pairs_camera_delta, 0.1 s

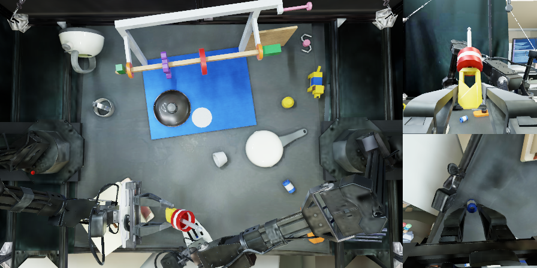R -9 306 826, -14 15 98, -49 -87 7, 23. L -73 186 616, 94 -3 -35, 1 100 -5, 32. Camera 870, -1 -6 -100

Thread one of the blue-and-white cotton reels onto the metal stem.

R: position x=+4 y=+4 z=-3 rotation rx=+0.0 ry=+0.0 rz=-0.9 grip=-13 | L: position x=+0 y=+0 z=+0 grip=-12
